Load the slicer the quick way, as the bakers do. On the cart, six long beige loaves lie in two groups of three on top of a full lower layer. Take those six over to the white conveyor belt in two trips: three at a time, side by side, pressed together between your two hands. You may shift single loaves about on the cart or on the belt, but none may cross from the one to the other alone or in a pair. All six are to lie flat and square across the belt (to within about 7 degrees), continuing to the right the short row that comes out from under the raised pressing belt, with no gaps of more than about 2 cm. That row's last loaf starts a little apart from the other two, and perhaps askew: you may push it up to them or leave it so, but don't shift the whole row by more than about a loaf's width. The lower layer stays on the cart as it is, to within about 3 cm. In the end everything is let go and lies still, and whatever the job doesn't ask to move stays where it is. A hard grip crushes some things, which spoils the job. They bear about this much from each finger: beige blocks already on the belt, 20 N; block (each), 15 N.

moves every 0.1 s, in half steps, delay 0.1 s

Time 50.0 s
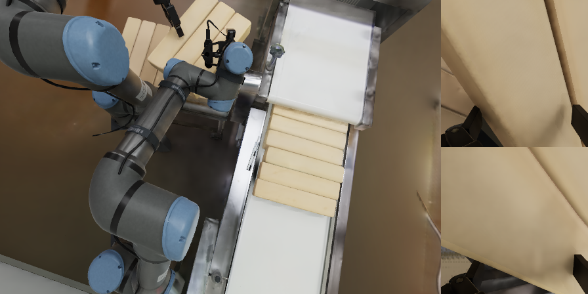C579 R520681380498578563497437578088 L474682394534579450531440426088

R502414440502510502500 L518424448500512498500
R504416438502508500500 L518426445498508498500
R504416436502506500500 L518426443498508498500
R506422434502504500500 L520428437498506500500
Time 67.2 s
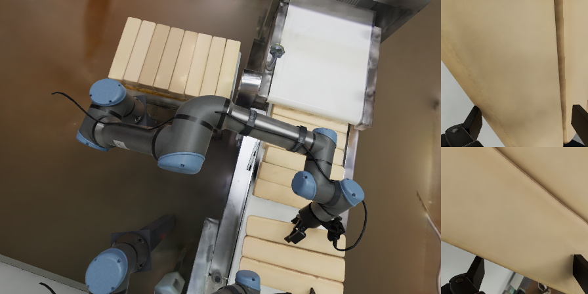C579 R589710157557578527570437534087 L581714205467579448445439442088

R498530498 L496530484
R500530498 L498530484
R498530498502500498500 L498532484
R498530500 L496532486
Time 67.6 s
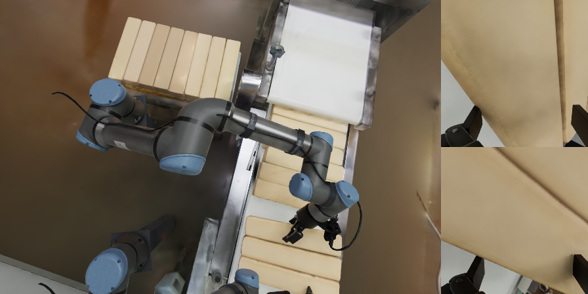C579 R589716156557578527570437534087 L581720203467579448445439442088

R498528500 L496530486500502500500
R500526502 L496528488
R500524504 L496524490
R500522506 L494522492
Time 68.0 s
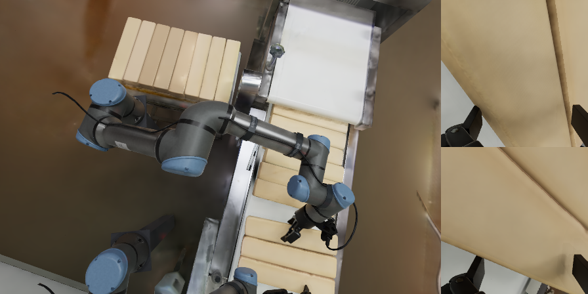C579 R589721155557577527570437533087 L581725202467579449445440442088

R500518506 L494522492
R500516506 L496520492
R500514506 L496518492
R500514506 L496516492
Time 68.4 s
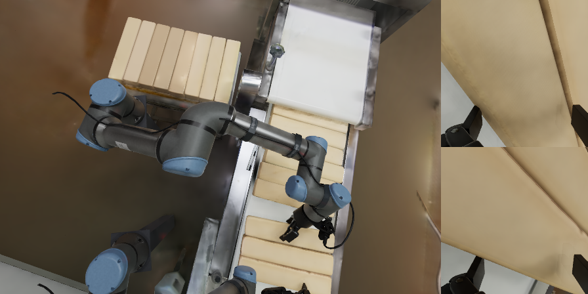C579 R589726155557577527570437533087 L581729202467579449445440442088

R500512506 L496514492
R500510506 L494512492
R498508506 L494510494
R500506506 L494510494
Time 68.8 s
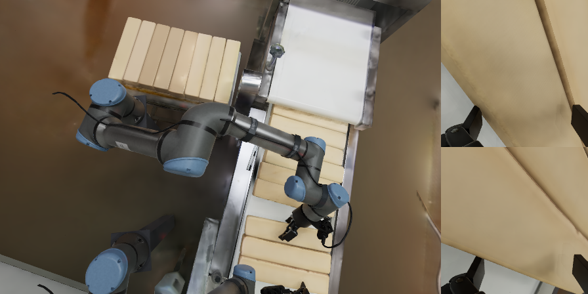C579 R589728155557577527570437533087 L581732202467579449445440442088

R500506506 L496508492
R500506506 L496508492
R500504506 L496506492
R500502506 L496506492
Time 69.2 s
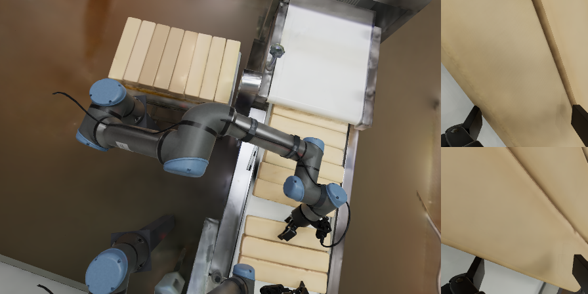C579 R589730155557577527570437533087 L581733202467579449445440442088

R500502506 L496504492
R500502506 L496506492
R500504506 L496508494
R500504506 L496510494
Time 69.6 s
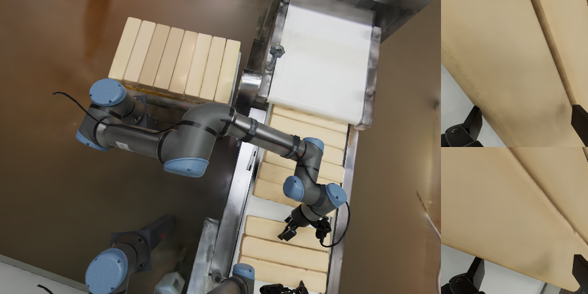C579 R589731155558577527570437533087 L581734202467579449445440442088

R500504506 L494510494
R500504506 L494512494
R500504506 L494512494
R498506506 L494514496
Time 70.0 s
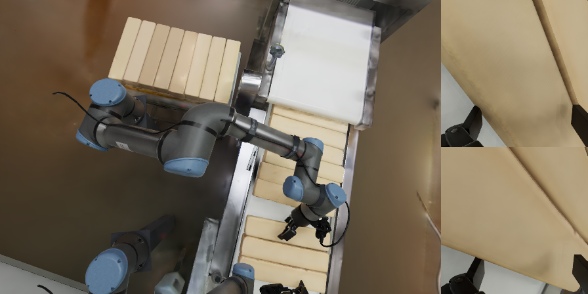C579 R589731155558577527570436533088 L581734202468579448444440443088

R498506506 L494514496
R498508506 L492514496
R498506506 L492512496
R498506506 L492510496
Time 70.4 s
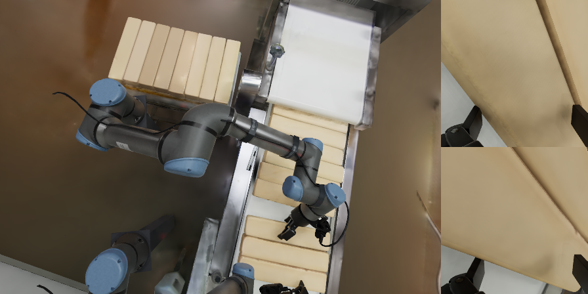C579 R589732155558577527569436533088 L581735202468579448444440443088

R498504506 L492508494
R498502504 L494508492
R498500504 L494506492
R498500504 L494506494
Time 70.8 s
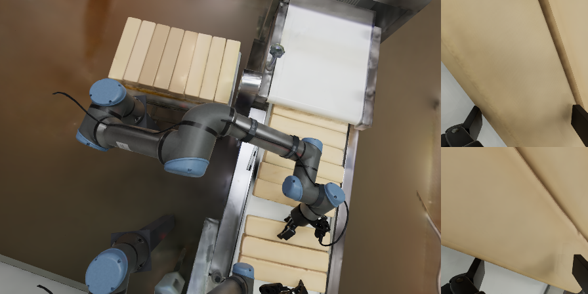C579 R589733155558577527569436533087 L581736202468579448444440443088

R498500504 L492504494
R498500504 L492504494
R498500504 L492504494
R498500504 L494504494
R498500504 L494504494
R498500504 L494502494
R498500504 L494502494
R492504504 L502496494
R486508504 L510490494
R486508500 L512492500
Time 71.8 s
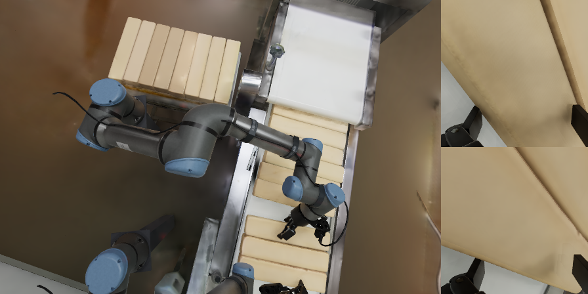C579 R589733155558577527569436533087 L581736202467579449445440443088

R490506496 L508494508
R492504488 L506500516
R493502482 L507498522
R489488470500508508500 L507476518
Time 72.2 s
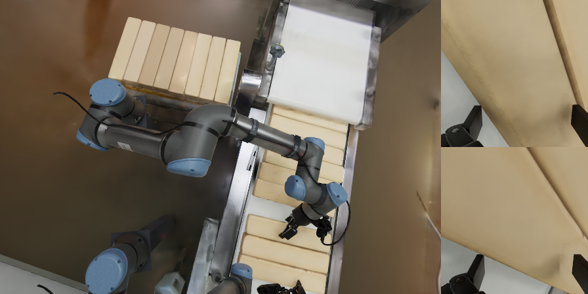C579 R587734154558577528569436533087 L583735203467579448445439443088

R485474460502514514500 L506456514
R483474457503526528500 L504432510
R481488461505534536500 L502422504
R479504473509540546500 L502410504
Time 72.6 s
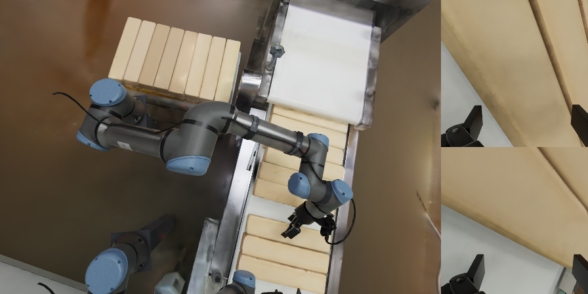C579 R585731148551583523580445525087 L583728205467579448445439443088

R477510479513540546500 L504406504
R474514487519540549500 L494402516
R474516491521540547500 L483402530
R474518499525538543500 L468406551
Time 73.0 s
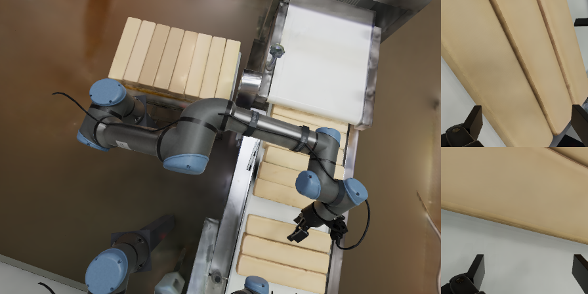C579 R580734144529593520596471499087 L583712206467579448445439443088

R474524507525534541500 L462412561
R481520521523526531500 L452420571
R489518534519520525500 L450422575
R499510542512510512500 L446428578
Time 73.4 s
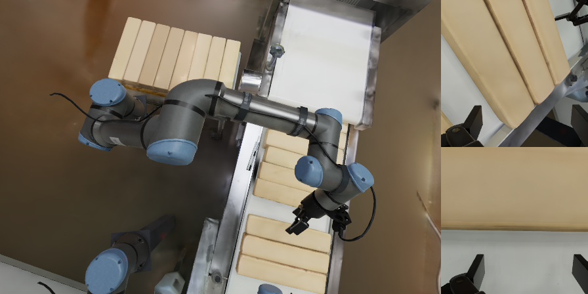C579 R576737145512595529597494478087 L577698215467579448445439443088

R507504542506504506500 L446428582
R511500546 L448436576
R513500550 L452442573
R514500560 L462458555
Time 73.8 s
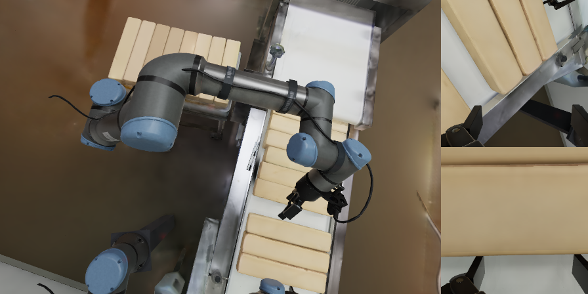C579 R577738153509594533597500474087 L567686229467579448445439443088

R514498562 L471468543
R514498560 L485484522
R512500556 L494492512
R511500544
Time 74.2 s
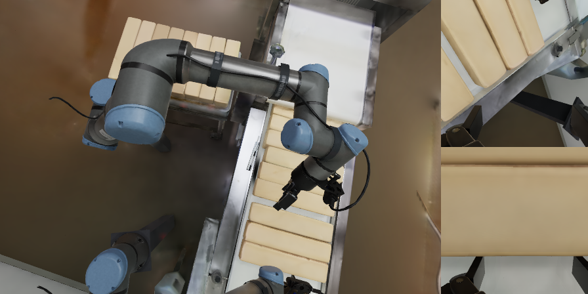C579 R580738164509594533597500474087 L562680237467579448445439443088

R507500538
R503500520
R500500510
R496486488
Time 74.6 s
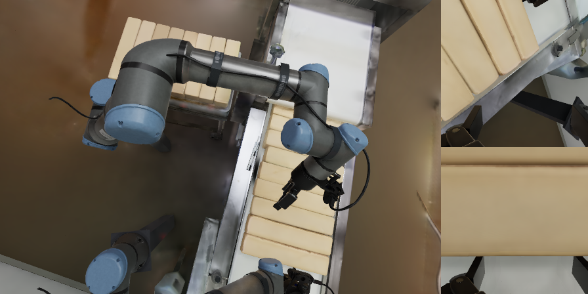C579 R581738170509594533597500474087 L561680237467579448445439443088

R493470474
R493438472
R497416480
R484398490
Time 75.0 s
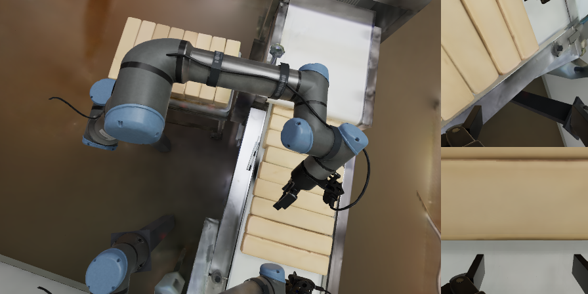C579 R580732167508594533597501474087 L561679237467579448445439443088

R470394489
R448392490
R434396488
R420400488
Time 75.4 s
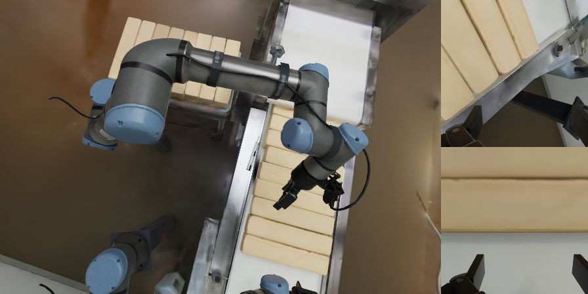C579 R574714165508594533597501474087 L561679237467579448445439443088

R414402487
R418414488
R426424490
R444446492
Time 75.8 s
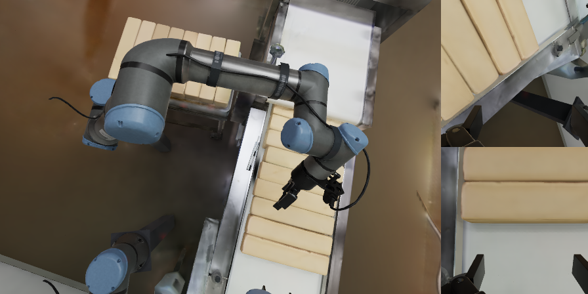C579 R560698163509594533597500474087 L561679237467579448445439443088

R456458495
R476480495
R490490498
hold
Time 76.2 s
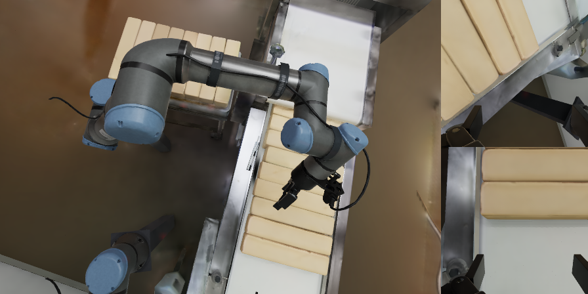C579 R554691162509594533597500474087 L561679237467579448445439443088

hold
hold
hold
hold
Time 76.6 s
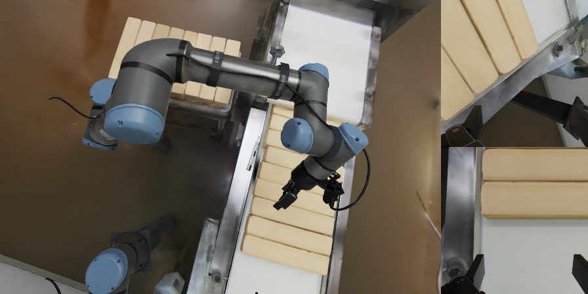C579 R554691162509594533597500474087 L561679237467579448445439443088

hold
hold
hold
hold
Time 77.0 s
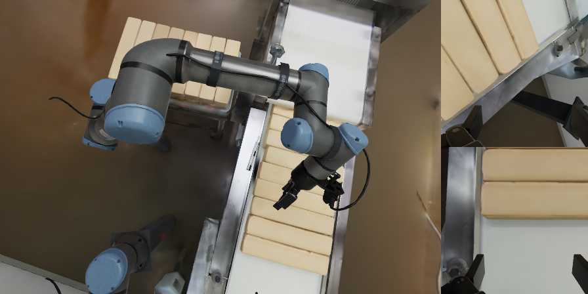C579 R553691162509594534597500474087 L561679237467579448445439443088

hold
hold
hold
hold
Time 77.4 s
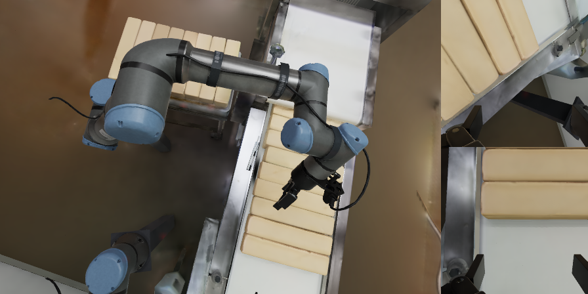C579 R553691162509594534597500474087 L561679237467579448445439443088

done
